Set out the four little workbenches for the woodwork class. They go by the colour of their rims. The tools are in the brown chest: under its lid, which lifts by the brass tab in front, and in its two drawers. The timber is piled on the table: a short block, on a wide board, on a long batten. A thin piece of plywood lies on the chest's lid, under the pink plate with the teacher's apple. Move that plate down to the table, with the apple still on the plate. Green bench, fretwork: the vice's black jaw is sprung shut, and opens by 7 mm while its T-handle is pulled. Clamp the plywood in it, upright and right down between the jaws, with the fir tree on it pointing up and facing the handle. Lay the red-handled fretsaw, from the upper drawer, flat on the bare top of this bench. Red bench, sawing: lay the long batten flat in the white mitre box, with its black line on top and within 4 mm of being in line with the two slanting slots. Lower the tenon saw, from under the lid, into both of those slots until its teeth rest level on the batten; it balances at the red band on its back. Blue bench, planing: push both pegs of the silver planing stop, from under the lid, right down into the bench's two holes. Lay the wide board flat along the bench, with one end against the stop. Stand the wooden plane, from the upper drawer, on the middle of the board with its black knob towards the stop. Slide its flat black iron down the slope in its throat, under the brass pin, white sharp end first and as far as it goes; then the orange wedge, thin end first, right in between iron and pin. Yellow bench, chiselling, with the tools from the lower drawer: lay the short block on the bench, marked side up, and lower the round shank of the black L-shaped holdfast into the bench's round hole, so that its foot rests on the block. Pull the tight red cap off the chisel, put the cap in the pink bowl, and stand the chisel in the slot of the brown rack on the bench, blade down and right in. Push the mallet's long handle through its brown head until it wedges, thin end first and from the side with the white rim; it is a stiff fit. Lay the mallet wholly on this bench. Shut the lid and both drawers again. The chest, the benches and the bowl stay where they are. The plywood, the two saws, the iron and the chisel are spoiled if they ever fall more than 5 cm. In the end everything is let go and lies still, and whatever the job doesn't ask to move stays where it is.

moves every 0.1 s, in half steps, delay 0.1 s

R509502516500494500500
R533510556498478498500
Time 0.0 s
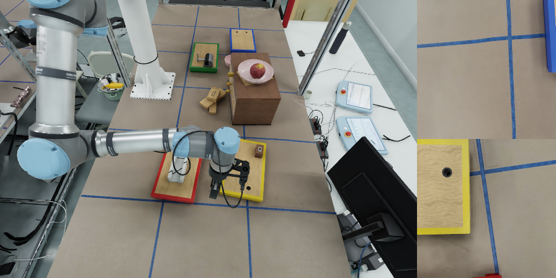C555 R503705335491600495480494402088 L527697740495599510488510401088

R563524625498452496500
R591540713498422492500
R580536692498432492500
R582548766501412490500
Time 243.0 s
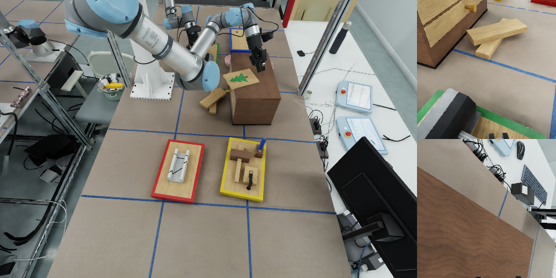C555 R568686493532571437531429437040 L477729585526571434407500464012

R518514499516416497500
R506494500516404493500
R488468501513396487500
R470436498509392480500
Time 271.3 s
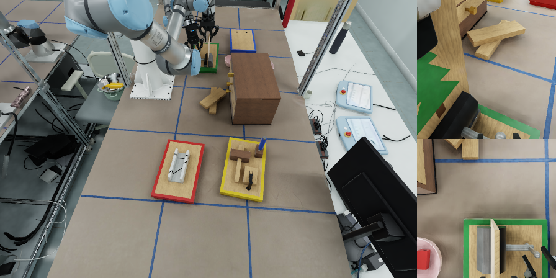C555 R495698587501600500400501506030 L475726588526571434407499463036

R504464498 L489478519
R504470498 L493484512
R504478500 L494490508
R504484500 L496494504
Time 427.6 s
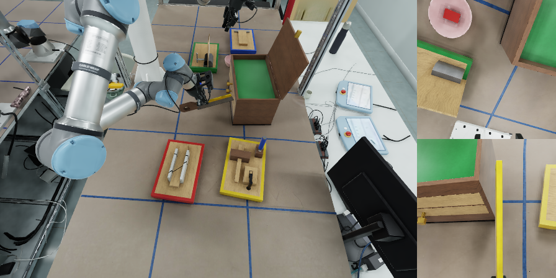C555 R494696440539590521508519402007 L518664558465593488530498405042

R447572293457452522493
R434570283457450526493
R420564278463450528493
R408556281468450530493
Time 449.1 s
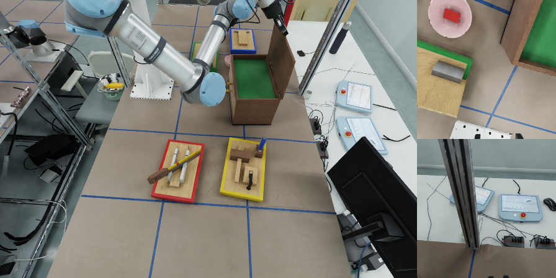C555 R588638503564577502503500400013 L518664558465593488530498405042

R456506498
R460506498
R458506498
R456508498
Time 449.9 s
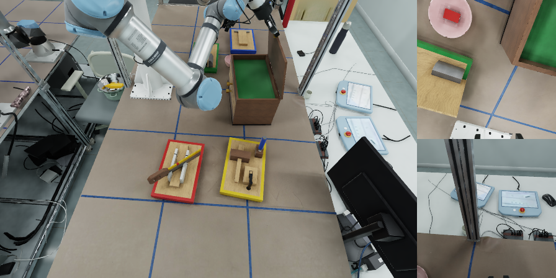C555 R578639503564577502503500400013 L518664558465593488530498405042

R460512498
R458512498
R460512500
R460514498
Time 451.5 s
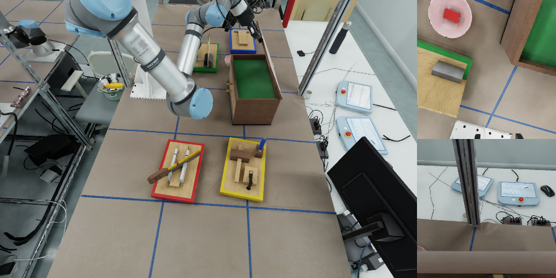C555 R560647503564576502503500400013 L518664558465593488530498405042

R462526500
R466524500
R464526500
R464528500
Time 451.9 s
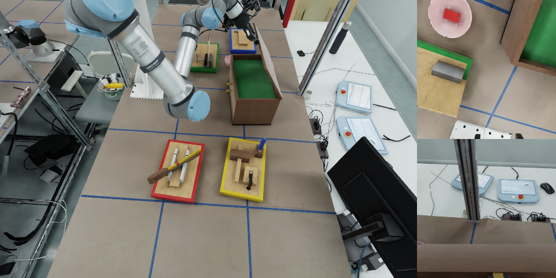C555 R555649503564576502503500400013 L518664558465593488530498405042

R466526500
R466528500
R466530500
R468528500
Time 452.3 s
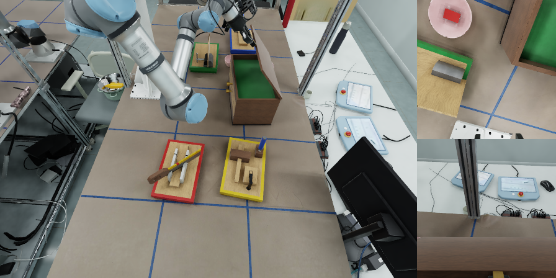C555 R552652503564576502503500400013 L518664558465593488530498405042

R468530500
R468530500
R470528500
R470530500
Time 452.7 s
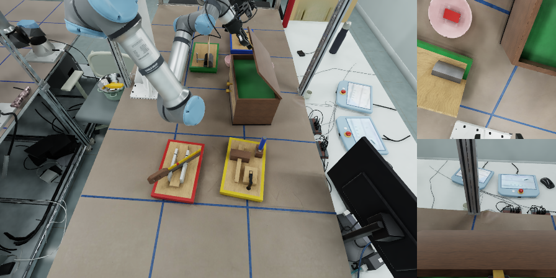C555 R548656502564577502503500400013 L518664558465593488530498405042

R470532500
R472530499
R472532499
R472534499
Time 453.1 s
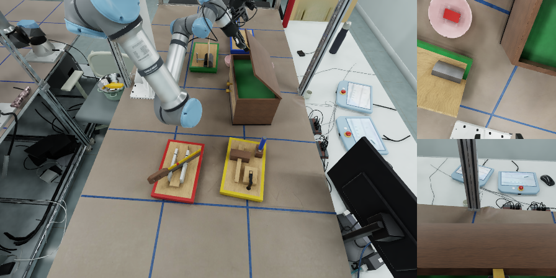C555 R544659502564577502503500400013 L518664558465593488530498405042

R474532499
R474534499
R474536499
R476532499
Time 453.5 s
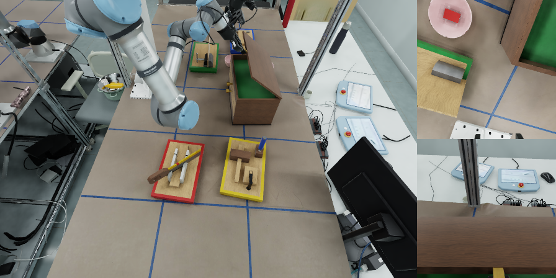C555 R541663502564577502503500400013 L518664558465593488530498405042

R476534499
R476536499
R478534499
R478536499
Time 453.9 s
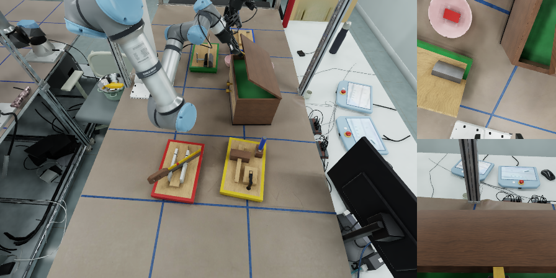C555 R538667502564577502503500400013 L518664558465593488530498405042

R478538499
R480534499
R480536499
R480538499
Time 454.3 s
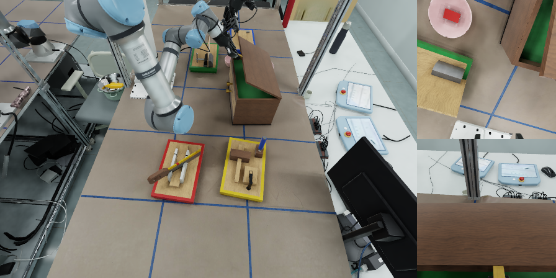C555 R536672502564577502503500400013 L518664558465593488530498405042

R482536499
R482538499
R484540499
R484538499
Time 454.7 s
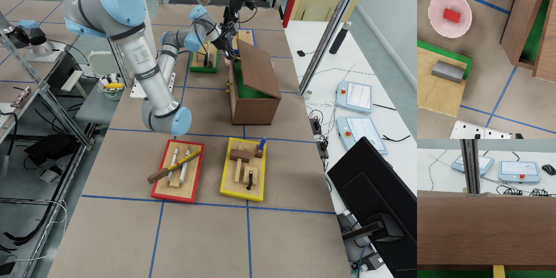C555 R534676502564576502503501400013 L518664558465593488530498405042

R484540499
R486542499
R486540499
R488542499
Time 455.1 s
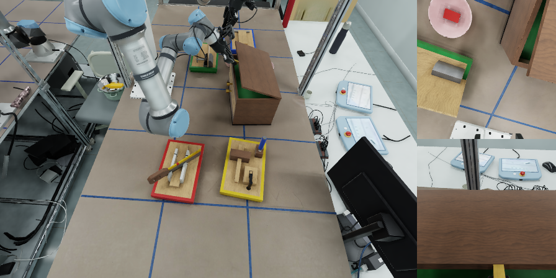C555 R532681502564576502503500400013 L518664558465593488530498405042

R488544499
R490540499
R490542501
R490542501
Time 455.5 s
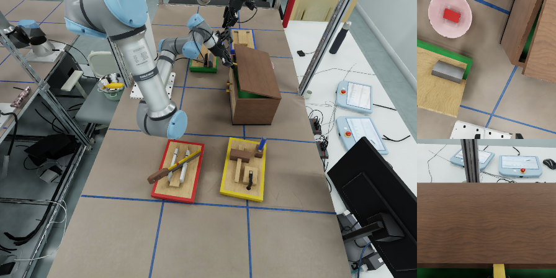C555 R530685502564577502503500400013 L518664558465593488530498405042

R492540500
R492540500
R494536500
R494534500
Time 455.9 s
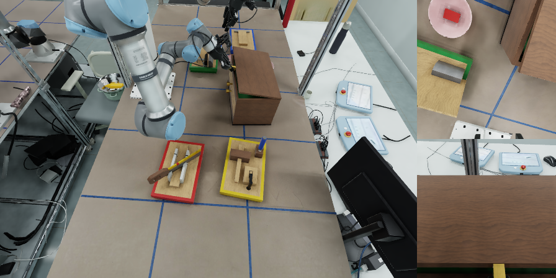C555 R529690502564577502503500400013 L518664558465593488530498405042

R496530500
R496524500
R496522500
R498520500
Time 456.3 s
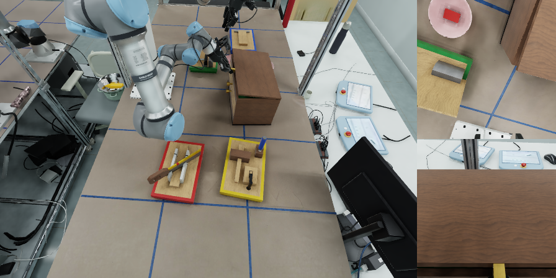C555 R529694502564577502503500400013 L518664558465593488530498405042

R498520500
R498520500
R498518500
R498518500
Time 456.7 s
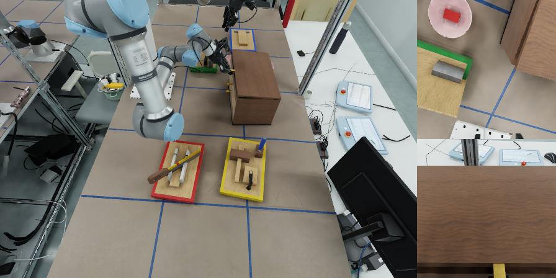C555 R528696502564577502503500400013 L518664558465593488530498405042

R498516500
R498514500
R498512500
R498512500
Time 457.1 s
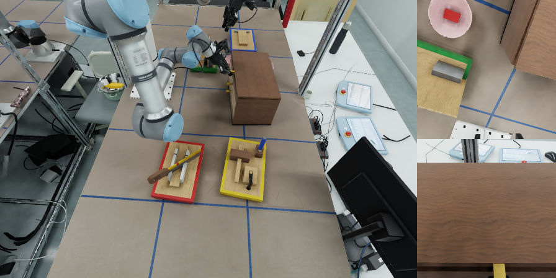C555 R528698502564577502503500400013 L518664558465593488530498405042

R500510500
R500510500
R500510500
R500510500
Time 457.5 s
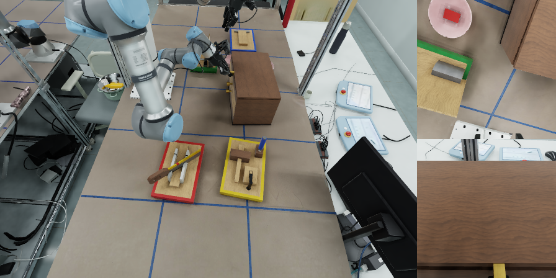C555 R528699502564577502503500400013 L518664558465593488530498405042

R498510500
R498510500
R498510500
R498510500
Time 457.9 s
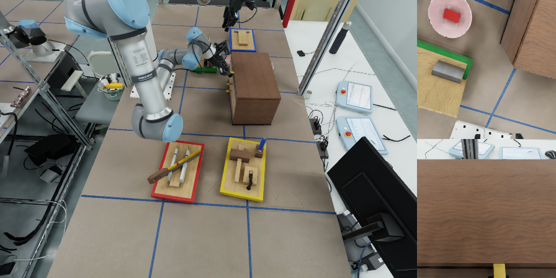C555 R528700502564577502503500400013 L518664558465593488530498405042

R500510500
R500508500
R500506500
R500504500
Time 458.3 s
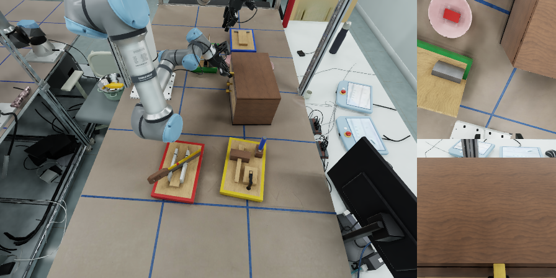C555 R528701502564577502503500400013 L518664558465593488530498405042

hold
hold
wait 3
R500500500500500500529
R500500500500500500529
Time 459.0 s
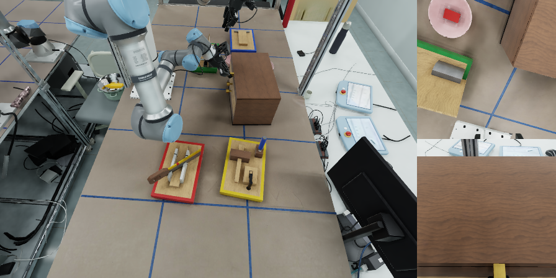C555 R528701502564577502503500400013 L518664558465593488530498405042

R500500500500500500529
R500500500500500500529
R500500500500500500519
hold
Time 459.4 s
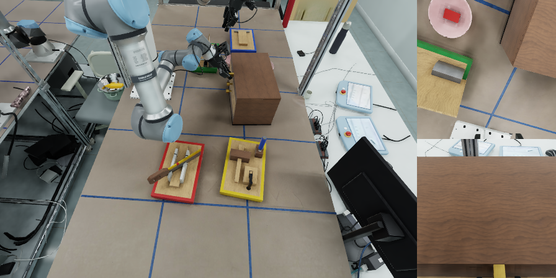C555 R528701502564577502503500400040 L518664558465593488530498405042

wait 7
R492492498
R486484499
R478474499
R474468499
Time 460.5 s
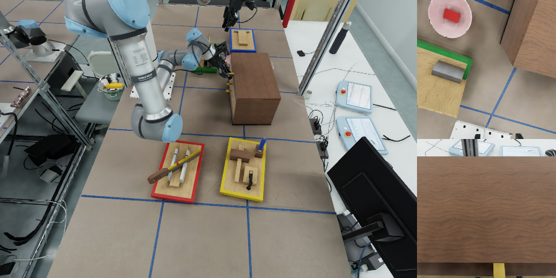C555 R527701502564577502503500400042 L518664558465593488530498405042

R476470499
R476470499
R476470499
R480476499
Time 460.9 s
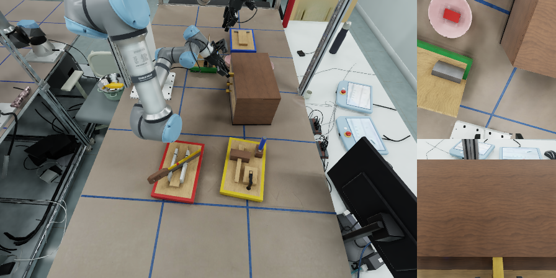C555 R525697502564577502503500400042 L518664558465593488530498405042

R486482499
R492488498
R496494500
R498496500
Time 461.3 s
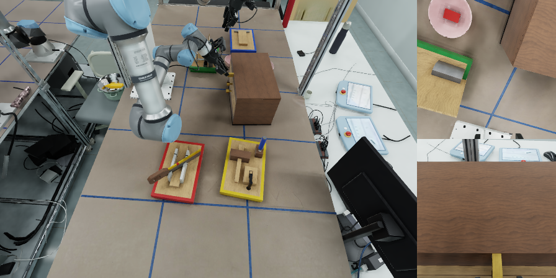C555 R523695502564577502503500400042 L518664558465593488530498405042

hold
hold
R500504500
R500518502508500498500
R498534504516500495500
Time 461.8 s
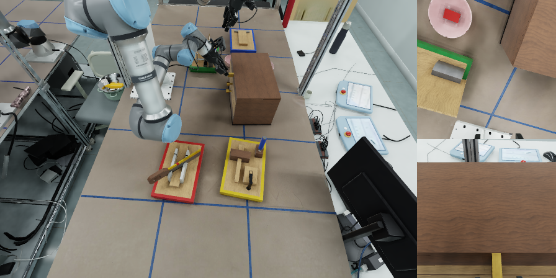C555 R522695502564577502503500400042 L518664558465593488530498405042

R494554504524502493500
R490568501530502492500
R486574497536502492500
R483574491536502492500
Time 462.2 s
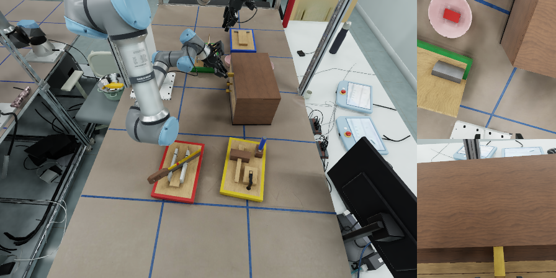C555 R522700503566574508502509400042 L518664558465593488530498405042

R483566487534502494500
R485552485528502495500
R489536489518500497500
R494522492510500497500
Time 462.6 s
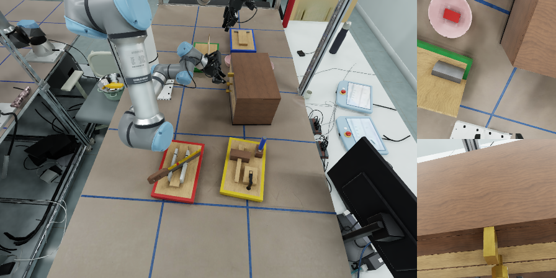C555 R520708501568571518502523403042 L518664558465593488530498405042

R498512494
R500508496
R500506498
R500504498
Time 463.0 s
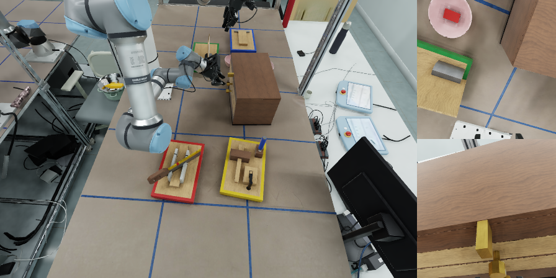C555 R519709501569569520502526403042 L518664558465593488530498405042

hold
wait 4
R506506504
R512512503
R514512505
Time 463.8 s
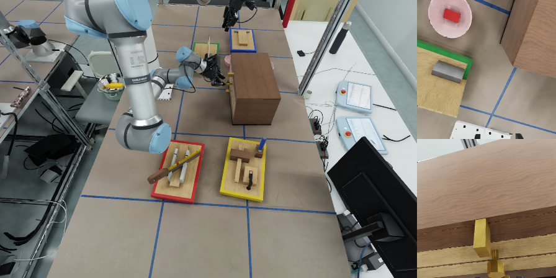C555 R519710501569569520502526403042 L518664558465593488530498405042

R516514505
R518512505
R520514505
R520514505
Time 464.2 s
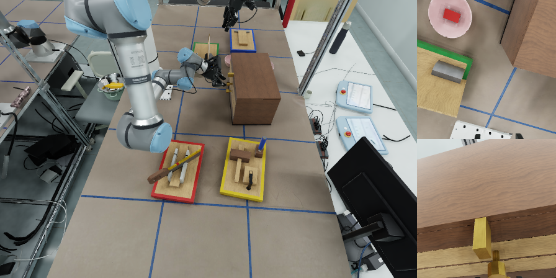C555 R521712501569570520502526403042 L518664558465593488530498405042

R516510503
R516510503
R514508503
R514508503
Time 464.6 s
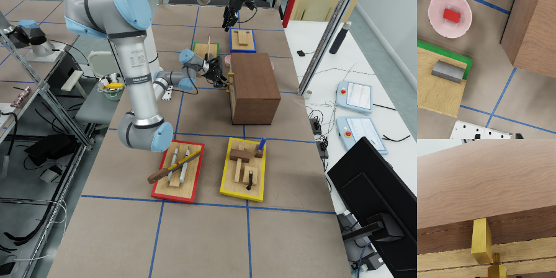C555 R523714502569570520502526403042 L518664558465593488530498405042

R514508503
R512508501
R512506501
R512506501
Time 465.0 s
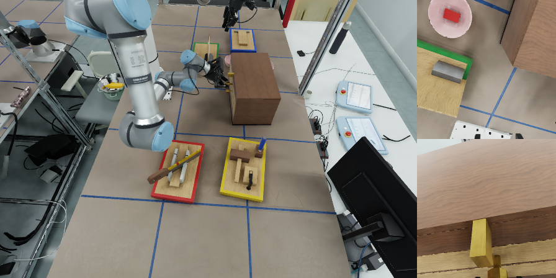C555 R524715502569570520502526403042 L518664558465593488530498405042

R510504501
R508502502
R508502502
R508502502
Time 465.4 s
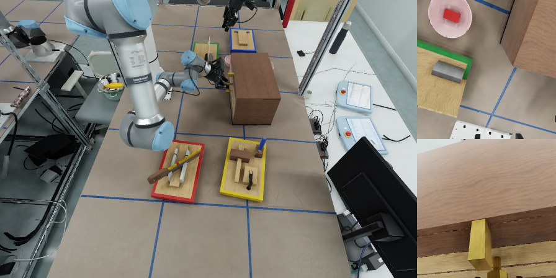C555 R525716502569570520502526403042 L518664558465593488530498405042

R508502502
R508504502
R508504502
R508504502
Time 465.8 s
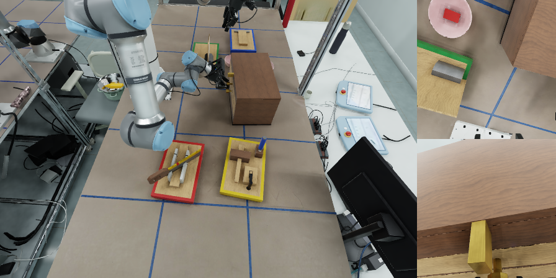C555 R526717502569570520502526403042 L518664558465593488530498405042

R506504502
R506502502
R506502502
R506502500
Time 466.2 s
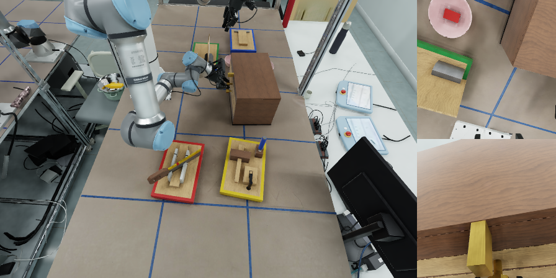C555 R526717503569570520502526403042 L518664558465593488530498405042

R506502500
R504500500
hold
hold
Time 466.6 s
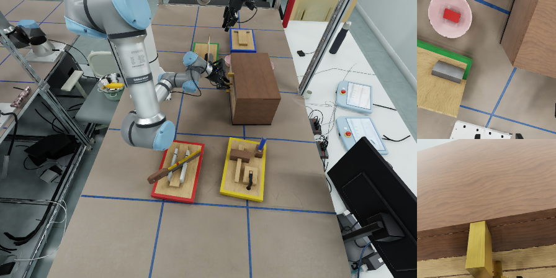C555 R527718503569570520502526403042 L518664558465593488530498405042

R502498500500500500460
R502498500500500500460
R500498500500500500460
hold
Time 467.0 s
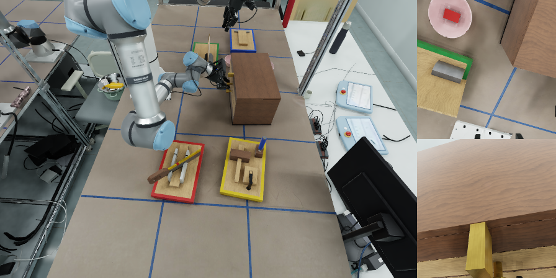C555 R527718503569570520502526403035 L518664558465593488530498405042

R500500500500500500472
R500500498500500500476
R500500498500500500476
R500500498500500500476
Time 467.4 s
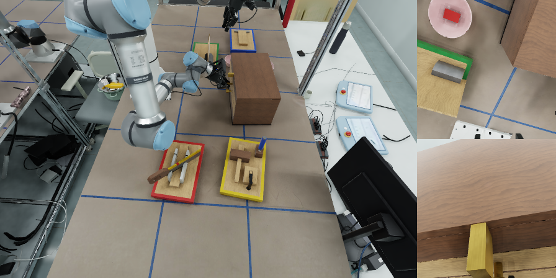C555 R527718503569570520502526403025 L518664558465593488530498405042

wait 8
R490500499
R480500499
R468500498
R460500498
R462500498
R460500498
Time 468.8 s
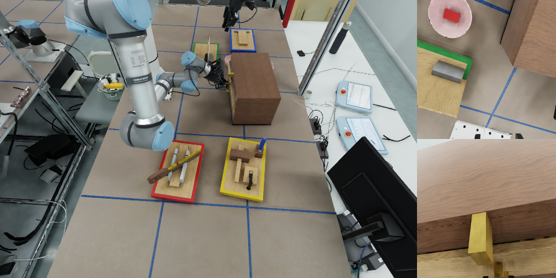C555 R524718503569570521503526403025 L518664558465593488530498405042

R458500498
R464500498
R460500498
R458500498
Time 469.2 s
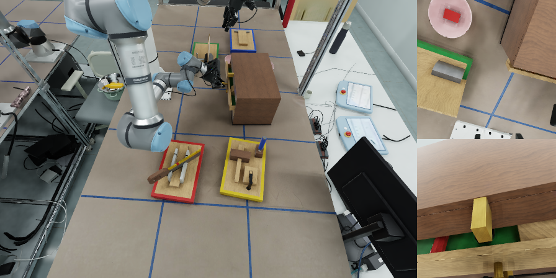C555 R519717503569570520503526403025 L518664558465593488530498405042

R464500498
R462500498
R460500498
R464500498
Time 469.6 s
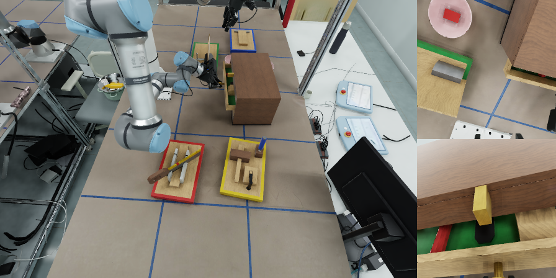C555 R514717503569570520502526403025 L518664558465593488530498405042

R460500498
R458500498
R462500498
R460500498
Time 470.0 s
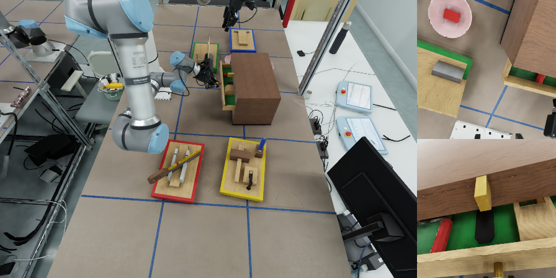C555 R510717502569570520502526403025 L518664558465593488530498405042

R458500498
R464500498
R462500498
R460500498
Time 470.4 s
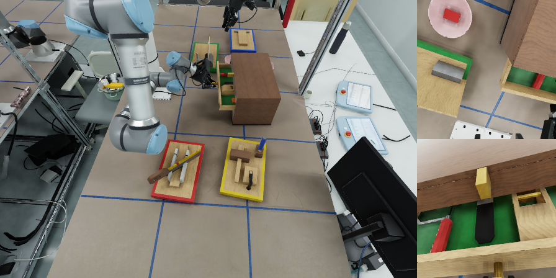C555 R505717502569570520502526403025 L518664558465593488530498405042

R464500498
R460500498
R458500496
R462500498
